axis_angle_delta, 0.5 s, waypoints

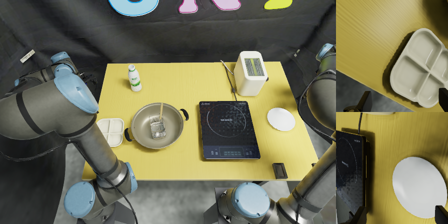R 465 -676 128, -18 68 -71, 11 -71 -70, 88. L 452 379 92, -35 -31 -88, -67 -58 47, 88. Camera -118 -33 999, 53 2 -85, 0 -100 -2

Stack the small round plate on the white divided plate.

right position: -1.6 -3.3 -4.0; rotation: 0.92 -0.23 -0.33 6.6
left position: 0.0 0.0 0.0; rotation: -0.47 0.85 -0.22 0.1
